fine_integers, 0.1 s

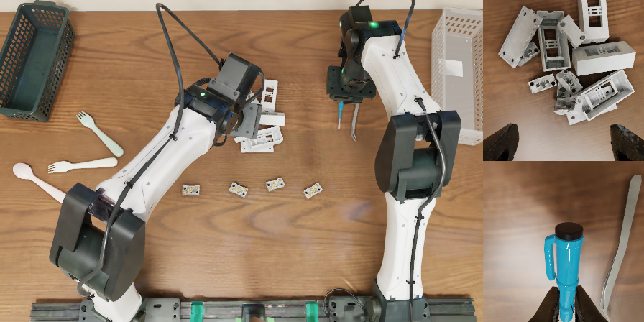R 471 -211 56, 2 0 -100, -13 -99 0, 12. L 387 35 136, 40 -17 -90, -23 -97 8, 62. Camera 26 34 899, 33 -1 -94, -1 -100 1
47098,-21136,5556,31336,-1995,338,1175,38710,3458,13610,29282,-3242,6403,6210

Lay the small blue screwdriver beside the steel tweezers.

47632,-21748,3962,31329,-3004,165,480,39462,2073,13914,29104,-3400,6113,6138
